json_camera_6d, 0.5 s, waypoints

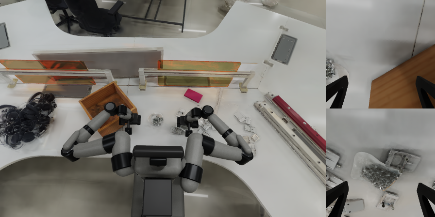R 155 122 1188, -5 50 86, -100 -6 -2, 89. L -214 103 1182, -3 47 88, -100 1 -4, 89. Camera 1229, 2 -48 -88
{"right": {"position": [0.155, 0.122, 1.188], "rotation": [-0.044, 0.862, -0.506, -0.998, -0.064, -0.022], "gripper": 0.089}, "left": {"position": [-0.214, 0.103, 1.182], "rotation": [0.029, 0.881, -0.473, -0.999, 0.013, -0.039], "gripper": 0.089}}

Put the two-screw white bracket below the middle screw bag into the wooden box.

{"right": {"position": [0.207, 0.110, 1.200], "rotation": [-0.317, 0.827, -0.463, -0.947, -0.304, 0.105], "gripper": 0.089}, "left": {"position": [-0.143, 0.110, 1.193], "rotation": [0.293, 0.814, -0.502, -0.956, 0.259, -0.138], "gripper": 0.083}}
